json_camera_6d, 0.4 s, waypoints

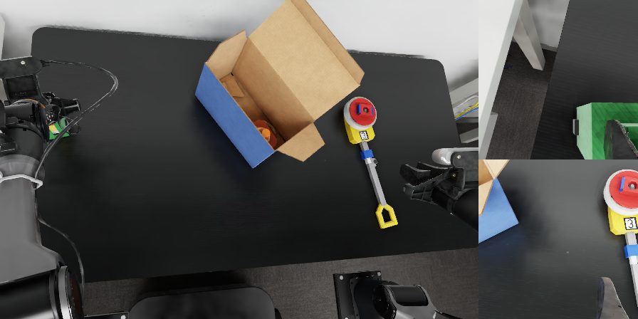R 338 20 692, -29 -41 87, 96 -8 28, 30. L -380 -102 681, -36 -26 90, 93 -22 31, 18. Camera 850, 25 -24 -94
{"right": {"position": [0.338, 0.020, 0.692], "rotation": [0.042, -0.910, -0.412, 0.957, -0.082, 0.279], "gripper": 0.030}, "left": {"position": [-0.380, -0.102, 0.681], "rotation": [-0.122, -0.939, -0.321, 0.925, -0.224, 0.306], "gripper": 0.018}}

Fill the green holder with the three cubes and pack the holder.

{"right": {"position": [0.338, 0.020, 0.692], "rotation": [0.042, -0.910, -0.412, 0.957, -0.082, 0.280], "gripper": 0.030}, "left": {"position": [-0.310, -0.135, 0.639], "rotation": [0.017, -0.944, -0.330, 0.967, -0.068, 0.244], "gripper": 0.000}}
